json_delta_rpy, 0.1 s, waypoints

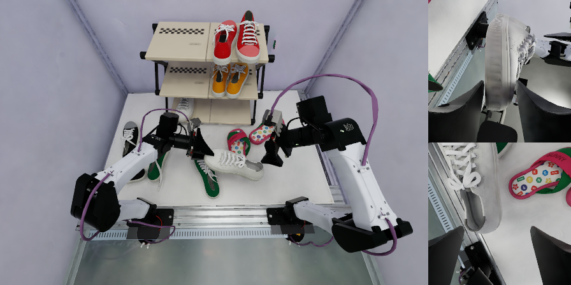R 180 -166 282, 23 69 -69, 89 -43 -14, 87. L 198 39 218, -5 -96 -29, -5 -28 96, 40. Camera -113 16 849, 50 1 -86, -1 -100 -1

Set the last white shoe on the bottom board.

{"right": {"position": {"x": 2.0, "y": 4.0, "z": 0.0}, "rotation": {"roll": 8.7, "pitch": 8.0, "yaw": -3.7}}, "left": {"position": {"x": 5.4, "y": 50.0, "z": -5.0}, "rotation": {"roll": 2.2, "pitch": -0.2, "yaw": 26.1}, "grip": 0.00}}
